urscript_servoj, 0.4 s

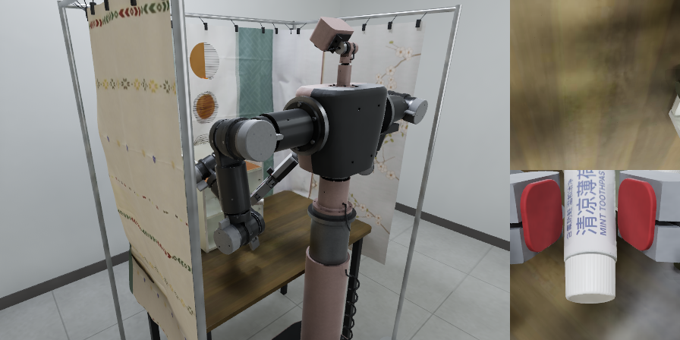R joints -81 101 56 -114 10 87 -2, 356 72 217, 40 56 -73, 65 -73 -21, 25. L joints -83 -93 -99 130 -24 -114 88, 294 158 104, 16 -37 -92, 99 1 17, 106. Camera -596 848 805, 72 -60 -34, -64 -77 0
servoj([-1.4070, 1.7605, 0.9827, -1.9888, 0.1799, 1.5128, -0.0264]) # right
rq_move(196) # right
servoj([-1.4450, -1.6202, -1.7322, 2.2633, -0.4151, -1.9886, 1.5381]) # left
rq_move(0) # left

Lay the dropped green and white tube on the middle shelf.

servoj([-1.2501, 1.8108, 0.8634, -1.7752, 0.1257, 1.3625, 0.3652]) # right
